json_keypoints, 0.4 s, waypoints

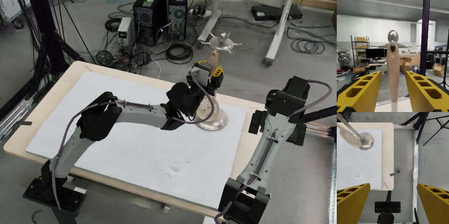R 276 -353 307, 45 -1 -89, 0 -100 1, 94. L 478 -107 333, 92 -19 33, -20 -98 -1, 46. Camera -426 -260 1094, 64 22 -74, 33 -95 0
{"right": {"points": [222.1, -351.6, 414.5, 275.8, -295.8, 306.6, 275.6, -409.8, 307.7]}, "left": {"points": [367.6, -84.5, 292.9, 471.8, -139.8, 332.6, 485.0, -75.0, 333.2]}}

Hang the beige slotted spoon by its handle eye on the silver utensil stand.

{"right": {"points": [222.0, -351.6, 414.5, 275.8, -295.7, 306.7, 275.5, -409.7, 307.7]}, "left": {"points": [349.7, -80.4, 292.7, 453.9, -135.9, 332.5, 467.2, -70.4, 333.0]}}
